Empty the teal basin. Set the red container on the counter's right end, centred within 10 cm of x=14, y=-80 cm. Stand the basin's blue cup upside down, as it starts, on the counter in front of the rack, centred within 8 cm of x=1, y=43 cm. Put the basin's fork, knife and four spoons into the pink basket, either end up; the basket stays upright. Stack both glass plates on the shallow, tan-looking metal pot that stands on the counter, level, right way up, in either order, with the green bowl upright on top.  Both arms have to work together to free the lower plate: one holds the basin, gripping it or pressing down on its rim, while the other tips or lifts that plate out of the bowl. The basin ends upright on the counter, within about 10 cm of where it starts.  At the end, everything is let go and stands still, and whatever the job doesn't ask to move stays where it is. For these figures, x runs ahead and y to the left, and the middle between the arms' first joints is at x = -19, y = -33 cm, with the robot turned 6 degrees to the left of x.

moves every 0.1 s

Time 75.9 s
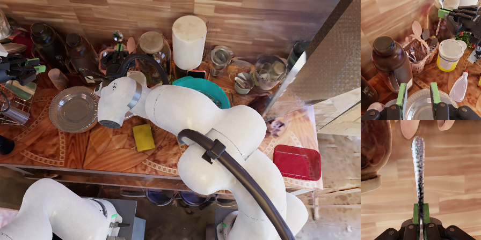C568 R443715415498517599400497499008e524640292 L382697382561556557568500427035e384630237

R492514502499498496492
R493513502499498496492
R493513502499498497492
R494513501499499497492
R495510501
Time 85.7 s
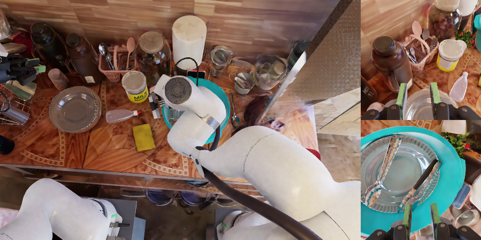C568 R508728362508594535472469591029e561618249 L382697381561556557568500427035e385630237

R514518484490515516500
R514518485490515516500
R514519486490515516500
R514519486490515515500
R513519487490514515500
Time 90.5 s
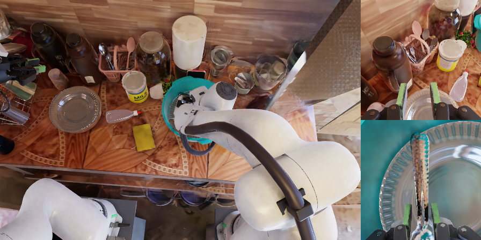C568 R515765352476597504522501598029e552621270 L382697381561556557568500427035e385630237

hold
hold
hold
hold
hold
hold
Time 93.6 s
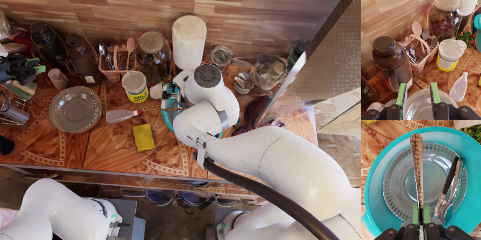C568 R511731355493598517503483598008e566618248 L382697381561556557568500427035e385630237

R478485520512485484492
R477487522512485484492
R476488524512485484492
R474489525512484484492
R473489525511484484492
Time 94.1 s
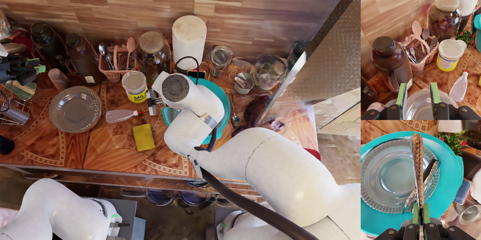C568 R505724362510592537476466591008e561618248 L382697381561556557568500427035e385630237

R472490524511484484492
R471490524511484484492
R471490524511484485492
R469491525511484485492
R467492526511484485492
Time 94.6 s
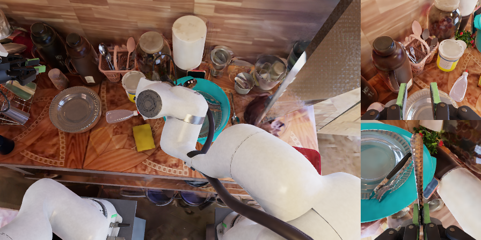C568 R498718369520581556451459577008e556618252 L382697381561556557568500427035e385630237

R463494528511484484492
R460497529511484484492
R456500532511484484492
R453503534510484485492
R450507535510484485492
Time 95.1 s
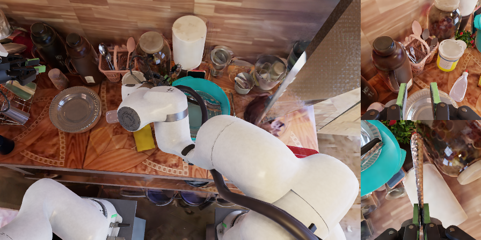C568 R487713380523564573428461557008e550619260 L382697381561556557568500427035e385630237

R448510536509484486492
R456512527506488490492
R454513526506488490492
R452513527507488489492
R457512521505489491492
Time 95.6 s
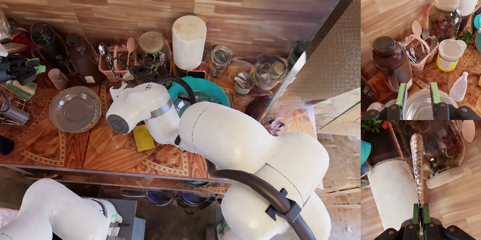C568 R476713391520550584414467540008e543623271 L382697381561556557568500427035e385630237

R454514523506489490492
R452515525506487488492
R457514521505489490492
R455516523505488489492
R453516525506487487492
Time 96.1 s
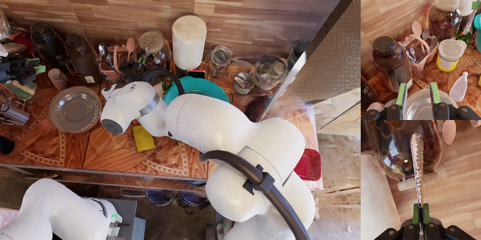C568 R464713399514537592406475525008e536627280 L382697381561556557568500427035e385630237

R459516521505489489492
R457517523505488487492
R457517523506488487492
R459516521505489487492
R461518519504490488492
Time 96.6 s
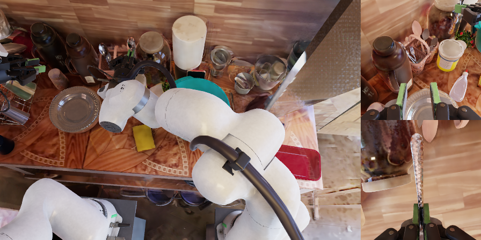C568 R453714408506525597402486510008e530633287 L382697381561556557568500427035e385630237

R464518516503491489492
R467517514502492491492
R471516511502493492492
R474516508501494493492
R478516504500495494492
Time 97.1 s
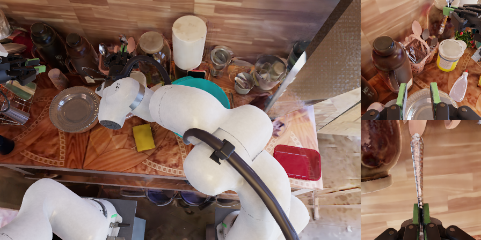C568 R447715413501519598400493502008e527638292 L382697381561556557568500427035e385630237

R479516502499496494492
R479515501499496494492
R479515502500496494492
R479516502500495494492
R481517501499496495492
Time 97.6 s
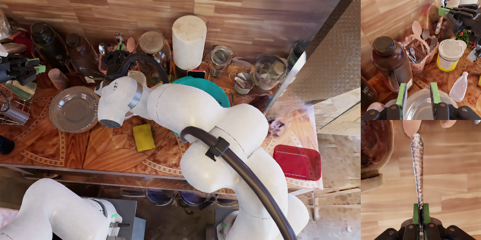C568 R444714416499516599400497499008e525640293 L382697381561556557568500427035e385630237

R483517499498497496492
R485516498498497496492
R485515496498497497492
R486516496498497497492
R487516495497498497492
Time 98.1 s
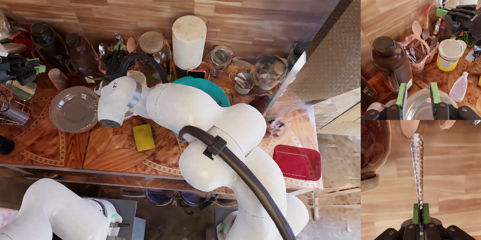C568 R443715416498515599400498499008e524641294 L382697381561556557568500427035e385630237

R488515496497498498492
R491511498498499499492
R496506500
R500503501
hold
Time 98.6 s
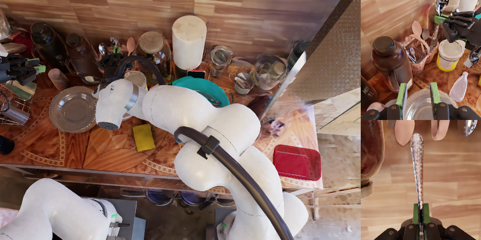C568 R439719415497516599400500497008e522643294 L382697381561556557568500427035e385630237

R502499499
R502499498
R502499498
R501499498
R501499498
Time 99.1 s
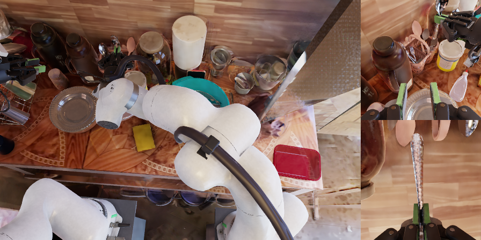C568 R440719415497517598400500497008e522643294 L382697381561556557568500427035e385630237

R501499498
R501499498
R501499498
R490502494499499501492
R480505491498499502492
R467508487497499503492
R458511487497499504492
R455514489498499504492
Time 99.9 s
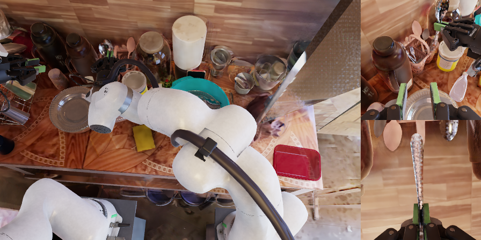C568 R431720410495520598400497495008e520644294 L382697381561556557568500427035e385630237

R456517500498499504492
R460518510498500503492
R471515527
R481512540
R488511548
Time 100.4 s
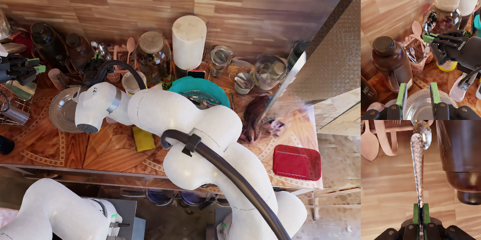C568 R420723412493522597400494494008e514652297 L382697381561556557568500427035e385630237

R492510552
R494521543
R494532532
R494542518
R493546508499500500492
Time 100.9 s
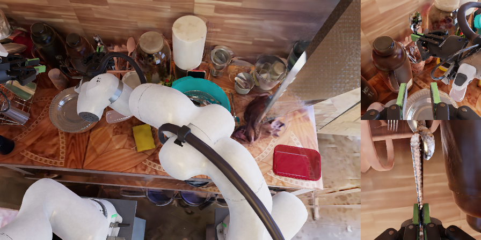C568 R419730423494524597400494495008e512661303 L382697381561556557568500427035e385630237

R494545503498499500492
R494542501498499500492
R495537502
R496534504499500500492
R496531505499500501492
